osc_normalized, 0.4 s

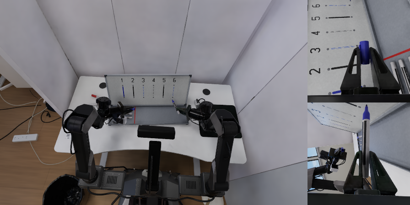R 409 -134 122, 39 87 -30, -13 -27 -95, 12. L 371 160 151, 47 -81 -35, -47 11 -88, 15. Camera -109 5 1059, 51 2 -86, 8 -100 3

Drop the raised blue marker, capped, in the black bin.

[-0.160, 0.111, -0.006, -0.218, -0.363, 0.439, 1.00, 0.000, 0.000, 0.000, 0.000, 0.000, 0.000, 1.00]
